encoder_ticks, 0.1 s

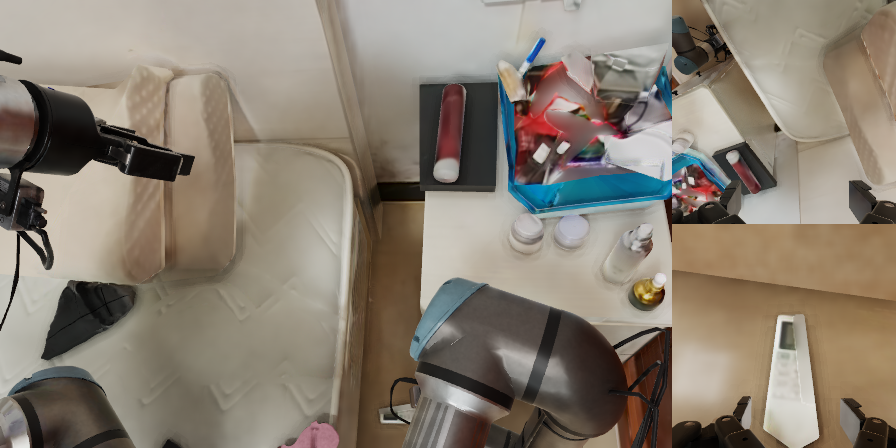R joints 96 -6 107 -179 -68 60, 367 20 47, -23 35 -91, 84 55 0, 75. L joints 72 -126 110 -103 -82 -16, 376 304 910, 49 -2 -87, 1 100 -2, 87. Camera 218 -119 1356, 32 38 -87, 50 -85 -19
3136,1977,3270,14,1274,2732,75,2865,612,3305,879,1113,1864,87

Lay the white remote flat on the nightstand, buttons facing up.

3146,2013,3241,4,1276,2741,70,2865,612,3305,879,1113,1864,87
